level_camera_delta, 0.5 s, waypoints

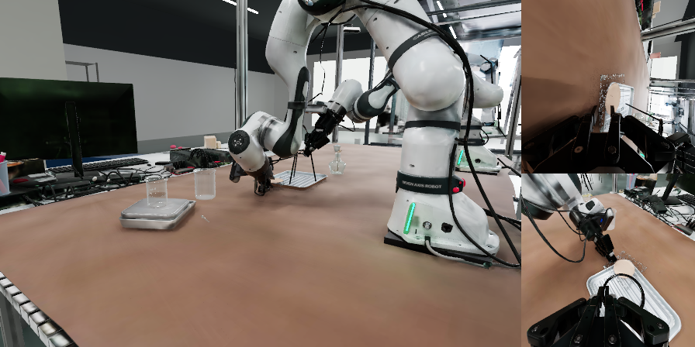R 181 182 1221, -56 77 -32, -49 0 87, 9. L 39 285 1170, 29 53 80, 17 -85 50, 30. Camera 310, 0 21 98, 100 0 0

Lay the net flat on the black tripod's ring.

R525414525500500500491 L500500500500499500501
